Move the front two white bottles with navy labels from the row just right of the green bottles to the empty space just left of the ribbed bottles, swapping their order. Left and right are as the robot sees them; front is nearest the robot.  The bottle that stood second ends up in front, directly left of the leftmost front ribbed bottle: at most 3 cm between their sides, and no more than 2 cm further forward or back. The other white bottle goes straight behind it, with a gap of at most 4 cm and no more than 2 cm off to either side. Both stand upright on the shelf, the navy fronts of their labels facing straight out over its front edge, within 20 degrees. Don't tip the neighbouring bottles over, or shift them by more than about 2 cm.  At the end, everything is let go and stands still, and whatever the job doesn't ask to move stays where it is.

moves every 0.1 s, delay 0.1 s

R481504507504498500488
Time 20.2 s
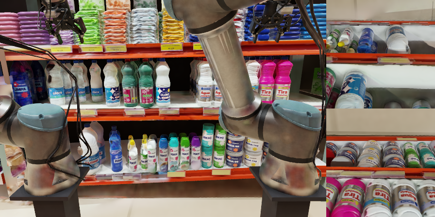C514 R602494484502588547400501501087 L398491488502587549400502501087

R463509513508496500488
R441514521513493500488
R425519525517491500490
R413523527521489501493
R405525528523488502500
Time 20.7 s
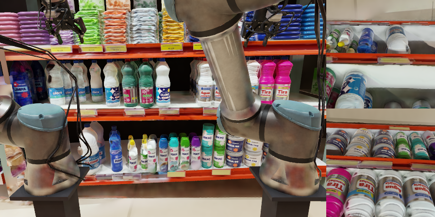C514 R590497488500584555400502497075 L398491488502587549400502501087

R401528527526487503500
R398529526527487504500
R397531524529487505500
R397532522530487506500
R397532521530487507500
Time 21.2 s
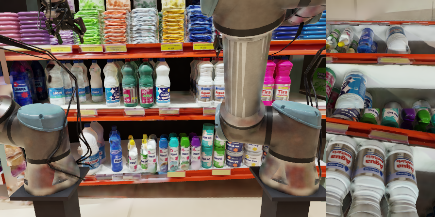C514 R561505497489566574401501484075 L398491488502587549400502501087

R398533519531487508500
R398533519531487509500
R398533519532488509500
R398534520532488510500
R397534521533489511500
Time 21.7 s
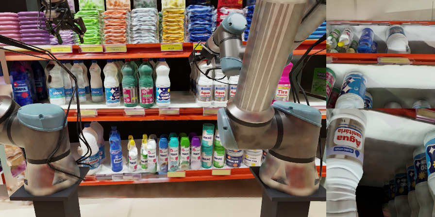C514 R534514503475541588404501472075 L398491488502587549400502501087

R400533523532490511500
R403533524531492511500
R411529526527495510500
R422526527523497509500
R445519519516499507500
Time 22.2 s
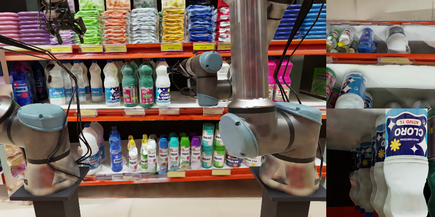C514 R508521511465512593406501465075 L398491488502587549400502501087

R465513512510500505500
R481507506505500503500
R491504503
R496502501
R498501501
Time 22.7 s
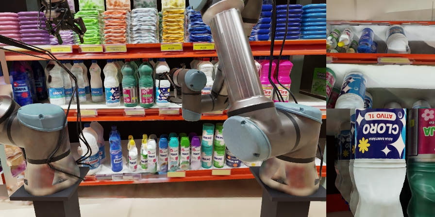C514 R497525515464500593407500464075 L398491488502587549400502501087

hold
hold
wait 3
R501501516
R501504532
R496504546
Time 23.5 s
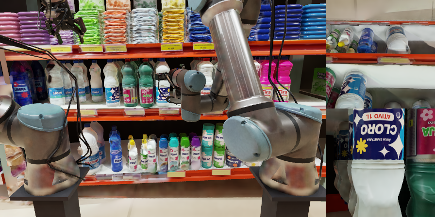C514 R496526516464500593407500464075 L398491488502587549400502501087

R492504554
R488503554
R486502551
R487501544
R488501538
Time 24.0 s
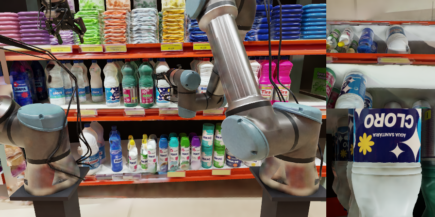C514 R493526530464500593407500464075 L398491488502587549400502501087

R491501527
R494501518
R497501510500500500460
R499501505500500500460
R500501503500500500460
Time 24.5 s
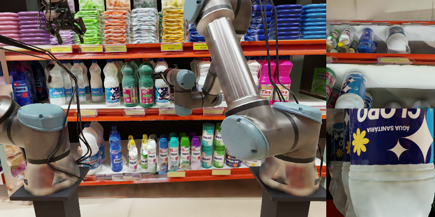C514 R491526538464500593407500464075 L398491488502587549400502501087

hold
R500501501500500500460
R500501500500500499460
R501501500500500499460
R501501499500500499460
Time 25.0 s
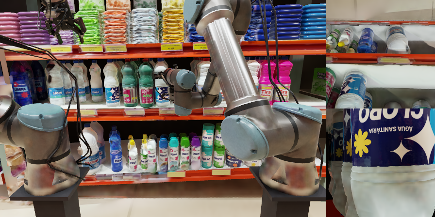C514 R490526538464500593407500464067 L398491488502587549400502501087

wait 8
R500499499
R500497499
R500497499
R500497499
R512497499500505501490
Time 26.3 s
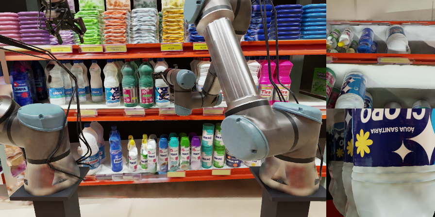C514 R491527538464500593407500464067 L398491488502587549400502501087

R524497499500510501490
R541497501500517501490
R554497503501522500490
R562497505501525500490
R566497507501527500490
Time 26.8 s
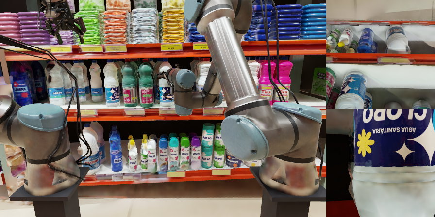C514 R499527539475501597403500475066 L398491488502587549400502501087

R564497508501527500490
R561496508501526500490
R554496509501523500490
R547498509501520500490
R534498506501514501490
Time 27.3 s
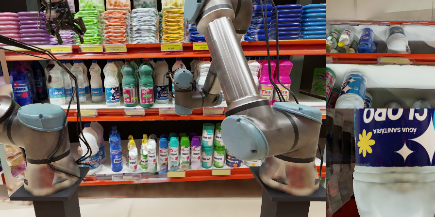C514 R517526542502501600400501502066 L398491488502587549400502501087

R522498504501509501490
R512498502501505501490
R506498501
R503498500
R502498500
